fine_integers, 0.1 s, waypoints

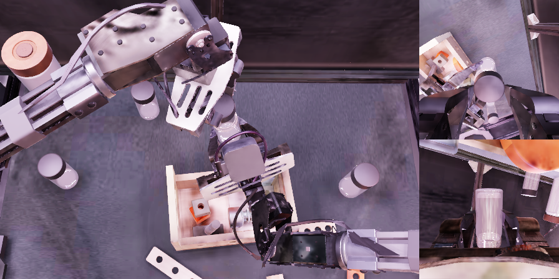R 253 -22 146, 93 30 -22, -34 93 -16, 36. L 255 -11 222, 8 -14 -99, 92 -38 13, 43. Camera -6 5 752, 36 0 -93, 0 -100 0
25341,-2211,14583,-4279,17394,1049,3562,25473,-1095,22225,24845,16443,-121,4301

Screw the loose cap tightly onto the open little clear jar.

25543,-1894,14929,-4066,17367,1127,0,25324,-1079,21674,24835,16516,-119,0
